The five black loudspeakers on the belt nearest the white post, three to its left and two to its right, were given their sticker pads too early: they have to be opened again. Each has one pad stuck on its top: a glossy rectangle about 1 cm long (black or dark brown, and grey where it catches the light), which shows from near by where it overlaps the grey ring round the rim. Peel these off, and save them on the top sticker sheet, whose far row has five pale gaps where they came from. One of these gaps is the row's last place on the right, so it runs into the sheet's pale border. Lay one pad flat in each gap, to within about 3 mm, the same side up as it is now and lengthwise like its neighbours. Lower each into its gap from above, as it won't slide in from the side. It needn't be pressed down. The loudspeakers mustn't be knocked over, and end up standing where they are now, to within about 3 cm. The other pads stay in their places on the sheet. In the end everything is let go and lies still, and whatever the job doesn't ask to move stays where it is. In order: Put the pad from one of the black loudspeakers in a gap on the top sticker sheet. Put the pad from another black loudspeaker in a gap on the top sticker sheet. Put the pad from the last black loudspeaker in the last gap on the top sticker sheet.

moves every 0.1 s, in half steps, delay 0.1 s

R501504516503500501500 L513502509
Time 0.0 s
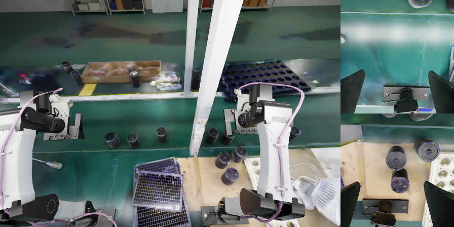C553 R566638331496589546600501507087 L392638326500589547600498504087

R500506533 L526504514
R501516568507502500500 L553508530500502500500
R502522596512502500500 L571510544500502500500
R500524626519502500500 L593516559
R495530641520504501500 L606514569503496501500
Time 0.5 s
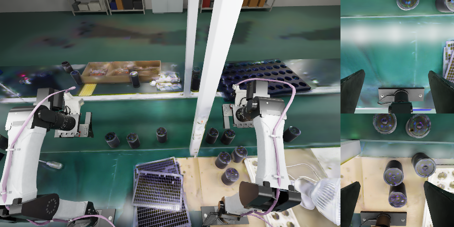C553 R568641343496586551600500507087 L402640331503589545600497499087

R494528627517504501500 L615508576510494501500
R493522607516504502500 L617502575516490502500
R493504578516504502500 L618502572518488503500
R492492562516504502500 L618504572520486501500
R491488541513502501500 L600502567520484501500
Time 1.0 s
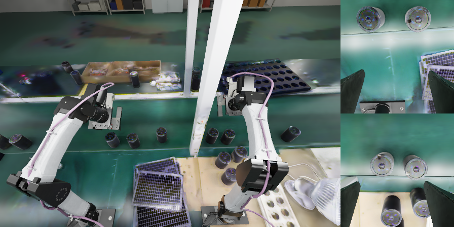C553 R568649366497581559600499505087 L429646344503588547600499495087

R491488530510502501500 L582500557519484500500
R491488520506502501500 L555492545519486500500
R493488514 L541486538518488498500
R491488513 L526484529514492500500
R492488510 L518484524512494500500
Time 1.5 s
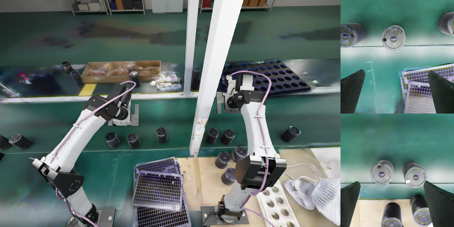C553 R568649370498579561600499504087 L444649351500585552600500500087

R492486510 L509484518511496498500
R492488510 L505484516509496499500
R493490507 L504484514509498499500
R495496503 L505484511509498499500
L505484511507500500500
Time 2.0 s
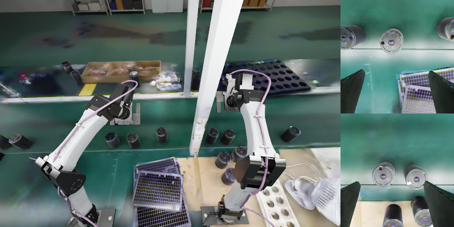C553 R568647371498578562600499504087 L445649353498584554600500502087

L504486509506500498500
L503490508
L502498503
hold
hold
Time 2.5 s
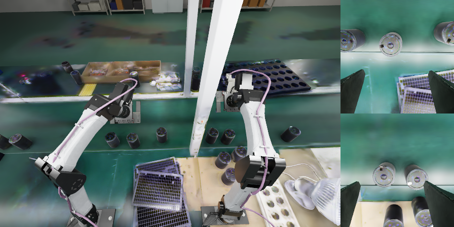C553 R567647371498578563600500504087 L446647354499583556600500503087

hold
L498506501498508501460
L497512502496516505460
L493526500491532508460
L491542497485546510468
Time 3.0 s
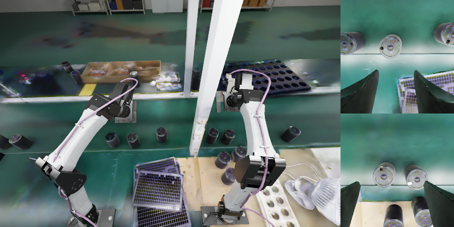C553 R567647371498578563600500504087 L446647355500582558600500499044

L484564494480564513476
L477576494476576515492
L476578489478586514500
L480574487481594512500
L480572484483596511500
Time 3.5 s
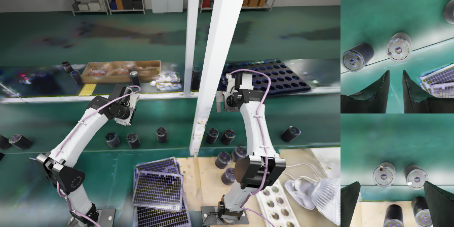C553 R567647371498578563600500504087 L443658357512587547592507463016

L483568485488598508500
L484568486493600504500
L486572485494600502500
L491570487494590499500
L498568489495578496500
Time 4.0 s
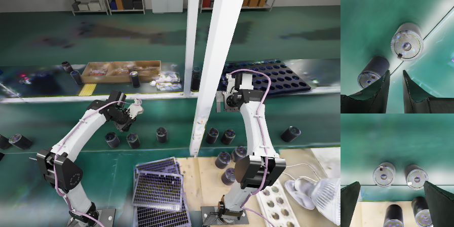C553 R567647371498578563600500504087 L438670356528591530558509419016

L501564487492560495500
L501560487490544495500
L501546487491528494500
L503536486491518494500
L502526484491510494500
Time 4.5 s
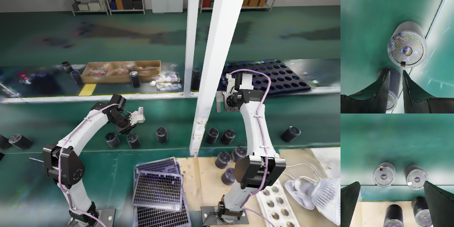C553 R567647371498578563600500504087 L438679356534592519531508405016

L502520484491506494500
L499518484491504494500
L499518484491504494500
L499518484491504494500
L501514487492502495500
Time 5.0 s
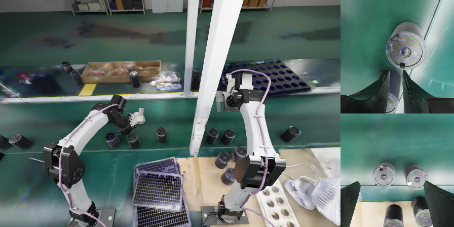C553 R567647371498578563600500504087 L438680355535592517529506404016

L502508492
L501506494
L500504496
L498502497
hold
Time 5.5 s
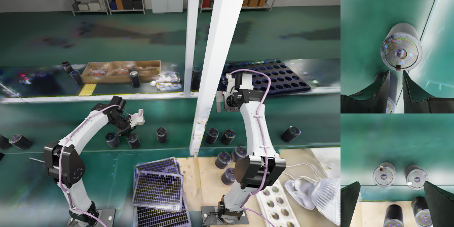C553 R567647371498578563600500504087 L438682354538592514528503404016

hold
L494508499
L492518498495500503500
L493522500494500502500
L497522502494500502500
L498518501
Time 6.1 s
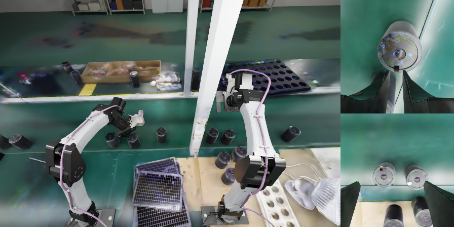C553 R567647371498578563600500504087 L437685354537592511528501404016

L500516500497500502500
L501512502
L501512502498500501500
L501510502
L502508503498500501500
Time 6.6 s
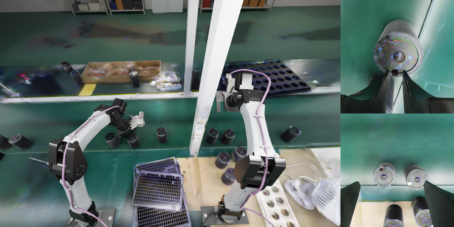C553 R567647371498578563600500504087 L437688353536593509528498404016

L500504504
L502504506
L502504506
L502504506
L502504506
L502504506
L502504503
L501504502
L501504502
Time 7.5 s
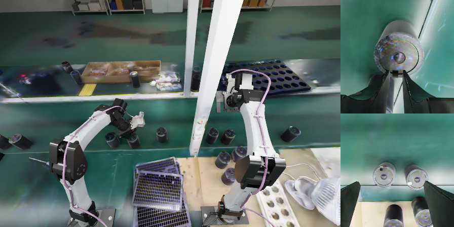C553 R567647371498578563600500504087 L437688354536593508528498404016

L501504502500500500489
L501504502500500500489
L501504502500500500494
L498504501
L498504501
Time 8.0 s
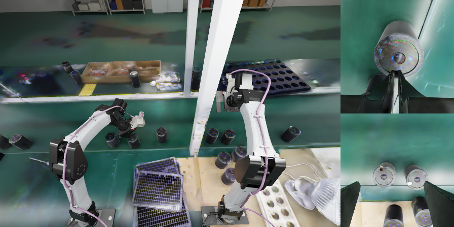C553 R567647371498578563600500504087 L437688354536593508528497404005

L498504501
L498504501498500501506
L498504501
L499504503
L499504503
L498504501
L500504500
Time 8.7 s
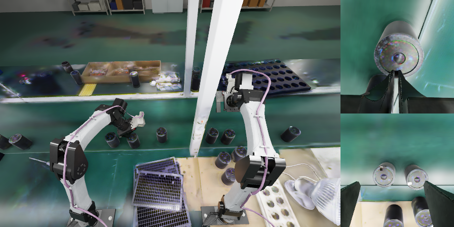C553 R567647371498578563600500504087 L437688354536593508528497404005

L498504501
L498504501
R503506498498508501460 L498500501503500501500
R507512496498516504460 L499494503
R512526490494532506460 L500490500504500500500
R518540484491548508469 L499486503
R526558474486566511476 L498482501507500500500
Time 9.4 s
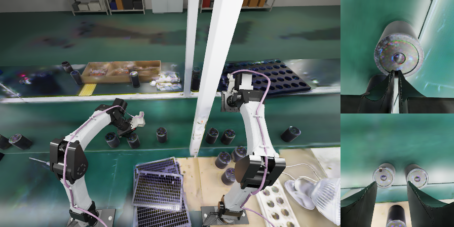C553 R569649371502579562600501496033 L437688354536593508528497404005

R533562469488580510492 L499474503509500499500
R536566467489590509500 L499466503511500498500
R537566465493596507500 L499456503515500497500
R537564465497598507500 L512442492516492499500
R538564463500600507500 L523430480516482499500
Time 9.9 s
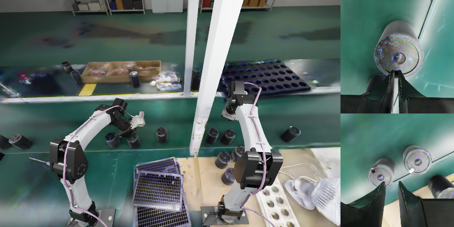C553 R574661366524585547587503450017 L437688354536593508529497404005

R539564465504600507500 L548428457514462503500
R538568463507600503500 L575436435508446505500
R535570466506590501500 L594460413500430504500
R533570469502578499500 L599478406497416502500
R527562475499560498500 L596496402497412499500
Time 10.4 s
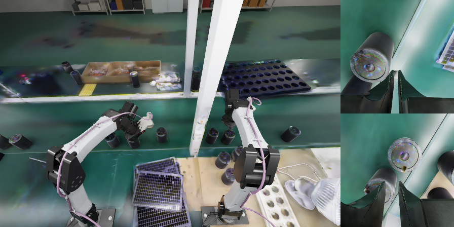C553 R580672361543585530547508412017 L452683344530594517548500412005

R521558477495544496500 L593504404499412498500
R518546479495530496500 L591512406502414496500
R513536480492518495500 L592514410506414491500
R511524481493512497500 L591518413511408488500
R510520482493508497500 L591520416515404483500
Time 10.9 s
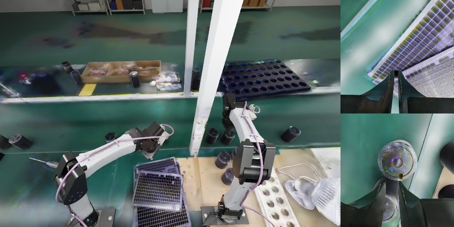C553 R582679361549585521527508404017 L475691323520595523580498440005

R509518480493506497500 L575522432516410485500
R509516480492506495500 L557528449515416486500
R509516480492504495500 L530532473513434491500
R509518480492504495500 L512530490512450497500
R506514484493504497500 L501516502512468500500
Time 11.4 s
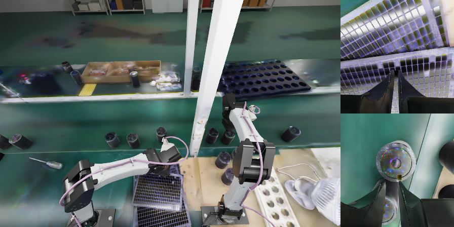C553 R582680360549585519525507404017 L489699308513593534597495478005

R505508490 L497506507510480501500
R504502495 L497496507509488499500
R503502498 L498492504509492499500
L498490504509494499500
L498488504509496499500
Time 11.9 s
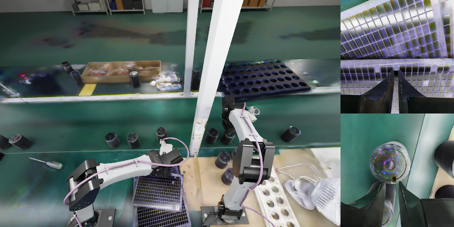C553 R583681358551585517524505403017 L489702308509593535599495488005

L498490504509498499500
L498490504509498499500
L498488504509498499500
L498486504506498498500
L500486504
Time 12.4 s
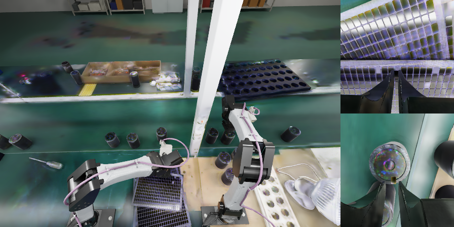C553 R583681358551585516524504403017 L488703308507592538599497489005

L502486503
L503486501
L503488501
L503492501
hold
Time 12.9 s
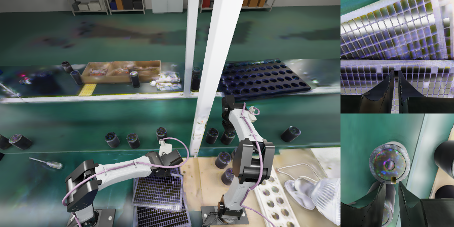C553 R583681358551585516524504403017 L489701309508592539599496489005

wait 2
R498506501498500501500 L503504498
R498512501496502500500 L506508494498500504500
R498518501494502502500 L506512494
R500518504494502502500 L504516495
R500512507 L502516499497500507500
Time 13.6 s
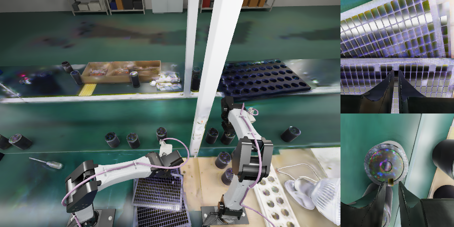C553 R583685357550585512524500403017 L489701308509591539599495489005

R499508510500502500500 L500518500497500507500
R499504510 L500518500497500507500
R501502509500502500500 L500518500497500507500
R502502506 L500518500497500507500
R501504509 L500518500497500507500
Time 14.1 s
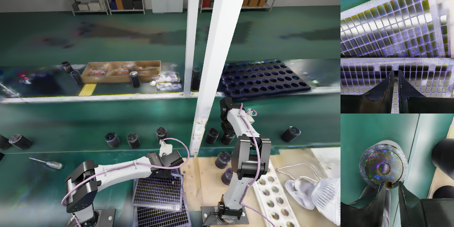C553 R583687357550586510523497403017 L489701308508592539599496489005

R501504509 L501512502
R502504506 L504504502
R502504506 L505498504
R500504507 L504498502
R500504507
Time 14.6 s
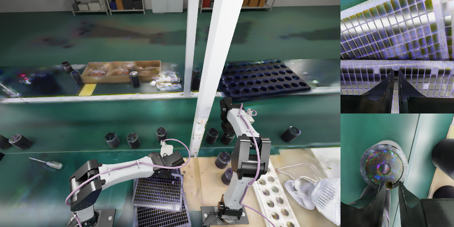C553 R583687357550586510523497403017 L489703308506592538599498489005

R500504504
R499504503
hold
hold
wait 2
R500504500498500501488 L497504499
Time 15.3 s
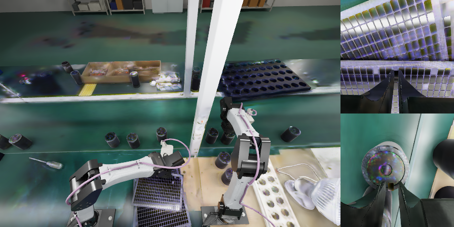C553 R583687358551586510523498403017 L489703308506592538599498489005

R500504500498500501489 L497508499499500503500
R499504498498500501495 L496512498
R498504497 L496514498498500504500
R498504497 L496512498
R498504497 L496512498
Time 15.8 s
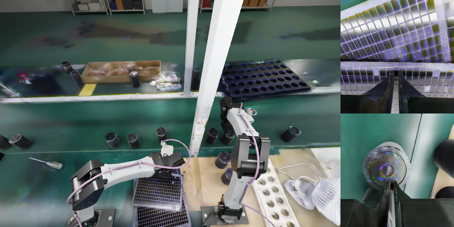C553 R583687358551586510522498403005 L489705308505592538599499489005

R498504497498498501507 L496508498498500501500
R498502497 L496508498
R498502497 L498508497
R498504497 L497508499
R498504497 L499506498
R498504497 L499506498
R498502497 L499506498
R498502497 L499504498
R498504497 L497504499
R498504497 L499504498
R498504497 L499504498
R498504497 L496504498
R498504497 L496504498
R498502497 L496504498
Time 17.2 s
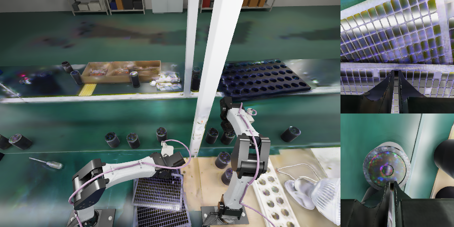C553 R583687358551586510522498403005 L489706308504593538599500489005

R498502497 L496502498
R499502498 L496502498
R501502497 L498502497
R499502498 L498502497
R498502497 L498502497
R498502497
R499502498
R499502498
R499498498501500502500 L499500498499500503517
R499492498 L499500498499500503517
R499488498503500501500 L497500499498500501512
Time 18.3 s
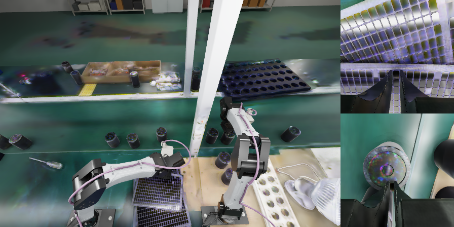C553 R583687358551586510522498403005 L489706308504593537599500489015

R497486499
R497480499507500500500 L503496501
R497474499510500501500 L504492500501500497500
R499464498512500500500 L507482503501500494500
R500454500512500500500 L507474503503500493500
R497436488521496503500 L510454512505502490500
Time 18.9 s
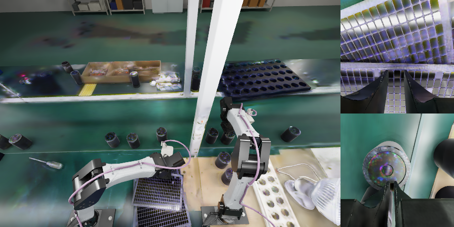C553 R583687358550586510522498403005 L489706308504593537599501489020

R497418476528494506500 L511434521506504487500
R481402448538484511500 L510410553505510490495
R473394432546476513500 L511390588507514488495
R447414406548462512500 L508378628510518489500
R427436397549450509500 L495388641508522495500
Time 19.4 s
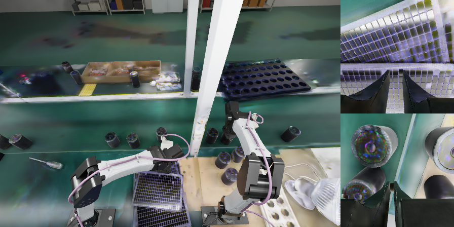C553 R578679347541587528530515406005 L488697314505593535599500486017

R403468398542444502500 L489406645509526499500
R387488409538438497500 L483422644509528499500
R378504421531438489500 L482432645512532497500
R380510428528442484500 L482434649515534493500
R381506436526444478500 L482456631513536494500
